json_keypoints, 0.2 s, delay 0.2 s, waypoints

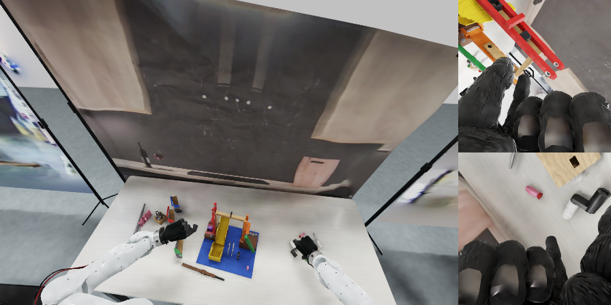R 412 -426 108, 14 -3 -99, -96 -23 -12, 62, tips -22 -104 189, -22 -182 188, -4 -125 121, 9 -127 110, 20 -126 101. L 418 149 264, 29 -66 -69, 30 -62 72, 14, tips 7 128 182, 0 161 181, 1 125 124, 13 124 111, 23 124 101. Camera -57 -39 1274, 71 3 -71, 5 -100 1
{"right": {"points": [396.3, -422.0, 226.6, 451.9, -416.3, 112.8, 373.0, -435.3, 102.7], "thumb": [-22.5, -103.7, 188.6], "index": [-21.6, -181.9, 188.3], "middle": [-3.8, -124.9, 120.6], "ring": [8.8, -127.4, 110.5], "little": [19.9, -125.6, 100.6]}, "left": {"points": [382.8, 228.1, 346.9, 423.0, 138.1, 276.2, 412.6, 159.6, 251.4], "thumb": [6.5, 127.6, 182.3], "index": [0.1, 161.0, 181.3], "middle": [1.1, 124.5, 123.9], "ring": [12.8, 124.4, 111.1], "little": [23.3, 123.7, 101.1]}}

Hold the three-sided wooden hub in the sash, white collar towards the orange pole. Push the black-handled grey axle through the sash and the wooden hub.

{"right": {"points": [409.4, -488.0, 199.3, 456.5, -476.4, 81.5, 371.5, -483.0, 77.8], "thumb": [-21.7, -104.5, 188.5], "index": [-20.9, -181.2, 188.1], "little": [19.8, -125.6, 100.5]}, "left": {"points": [400.3, 250.4, 352.6, 448.9, 154.5, 296.0, 433.2, 171.8, 266.0], "thumb": [7.0, 128.1, 182.0], "index": [0.4, 160.4, 181.0], "little": [23.3, 123.7, 101.2]}}
